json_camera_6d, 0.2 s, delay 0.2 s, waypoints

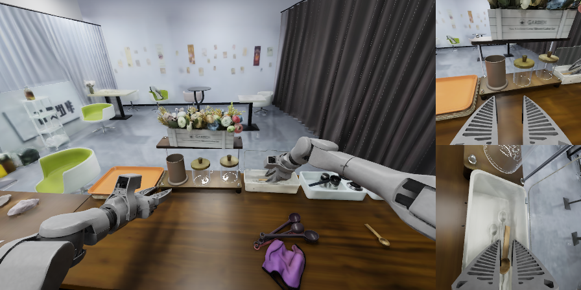R 258 171 904, -20 48 85, 8 -86 50, 23. L -209 172 655, 24 -1 97, 97 10 -24, 52. Base. Camera 609, -2 -89 -46
{"right": {"position": [0.258, 0.171, 0.904], "rotation": [-0.977, -0.167, -0.134, 0.077, -0.860, 0.504], "gripper": 0.023}, "left": {"position": [-0.209, 0.172, 0.655], "rotation": [0.089, -0.995, -0.035, 0.967, 0.095, -0.236], "gripper": 0.052}, "base": [0.000, 0.000, 0.000]}

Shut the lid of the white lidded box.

{"right": {"position": [0.264, 0.075, 0.847], "rotation": [-0.998, -0.065, 0.021, 0.067, -0.845, 0.531], "gripper": 0.025}, "left": {"position": [-0.209, 0.172, 0.656], "rotation": [0.093, -0.995, -0.033, 0.968, 0.098, -0.233], "gripper": 0.051}, "base": [0.000, 0.000, 0.001]}
